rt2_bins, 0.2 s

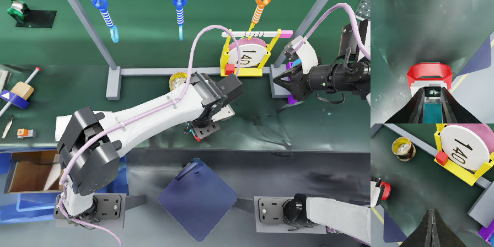R 343 -236 204, 38 53 -76, 65 -74 -19, 0. L 245 -29 78, 1 -1 -100, -88 -48 0, 18. Camera 55 3 715, 30 2 -95, 2 -100 -2

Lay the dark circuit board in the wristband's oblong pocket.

0 128 128 128 128 128 128 255 128 128 128 128 128 128 215
